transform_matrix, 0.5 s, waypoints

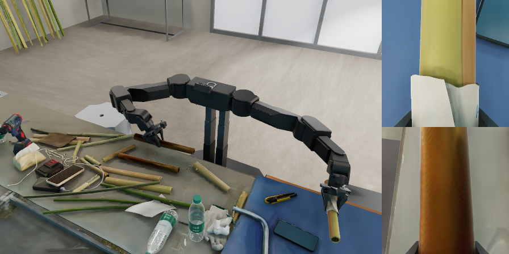R 489 -94 75, -6 57 -82, 99 12 1, 36. L 529 752 100, 51 12 -85, 25 -97 1, 40. Base. Camera 1523 688 1059, -71 -41 -56, -50 87 0
right matrix: -0.104 0.993 -0.063 0.489 0.813 0.121 0.570 -0.094 0.573 0.009 -0.819 0.075; gripper: 0.036
left matrix: 0.824 0.253 0.508 0.529 0.222 -0.967 0.122 0.752 0.522 0.013 -0.853 0.100; gripper: 0.040
base: 0.000 0.000 0.000

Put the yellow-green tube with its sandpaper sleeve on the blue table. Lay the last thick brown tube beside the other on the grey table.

right matrix: -0.147 0.984 -0.103 0.490 0.808 0.180 0.561 -0.088 0.570 0.000 -0.822 0.023; gripper: 0.020
left matrix: 0.816 0.304 0.492 0.529 0.264 -0.953 0.150 0.763 0.514 0.007 -0.857 0.045; gripper: 0.022
